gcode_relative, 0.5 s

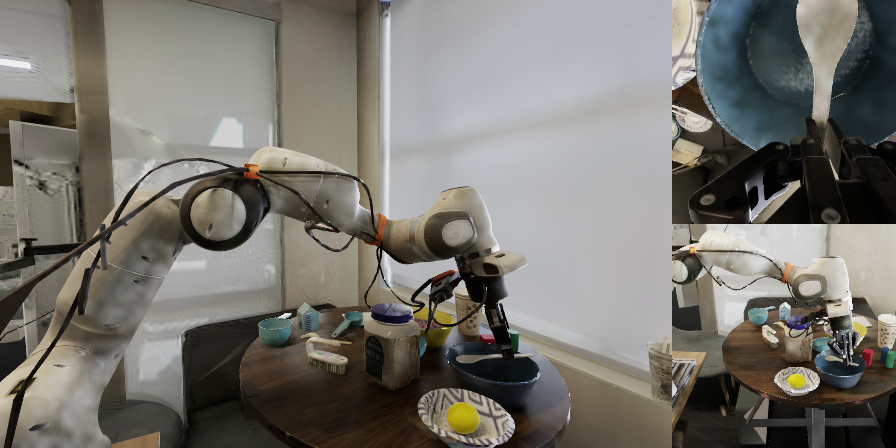R 748 -152 89, 21 -21 -95, 75 66 2, 12. Camera 154 -576 390, 44 90 -6, 90 -44 0

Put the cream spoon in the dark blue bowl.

G91 G1 X0.3 Y0.4 Z-18.0 A0.2 B-0.2 C0.0 S0.4
